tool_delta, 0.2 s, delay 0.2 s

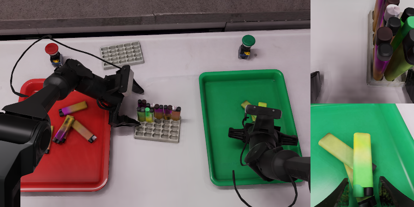R 279 835 334, 25 70 66, 97 -15 -21, 34. L -51 851 396, 71 70 -8, -7 -4 -100, 99. Camera 871, 0 90 43, 100 0 0

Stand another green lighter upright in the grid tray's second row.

R501500500500500500479 L497501501499498501501
